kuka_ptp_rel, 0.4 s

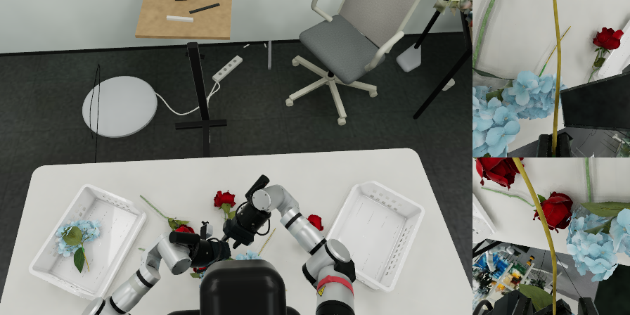R joints -64 -29 37 -66 -90 88 -38, 330 -1 215, -41 56 -72, -36 -82 -44, 36. L joints -32 36 -29 -117 58 70 28, 287 14 212, 9 -64 -76, 20 -73 65, 0. Camera 44 -10 1417, 46 -2 -89, -4 -100 0

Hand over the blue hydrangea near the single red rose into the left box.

R: PTP_REL {A1 -0.96, A2 -1.50, A3 -0.98, A4 -0.21, A5 -1.15, A6 1.72, A7 0.14}
R: GRIP(35.5)
L: GRIP(0.0)
